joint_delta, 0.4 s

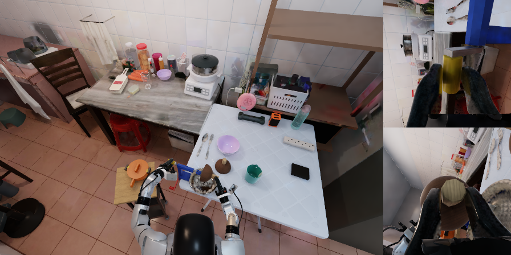R joints -4 -3 -7 7 77 23 26, 349 -107 118, 90 36 23, 30 -14 -94, 26. L joints -32 39 -10 17 42 -20 -31, 424 141 148, 83 -44 -34, -33 10 -94, 21. Camera -66 -7 1034, 65 4 -76, 4 -100 -2

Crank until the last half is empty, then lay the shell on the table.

R495512519499490513496474 L614494495451535504583479
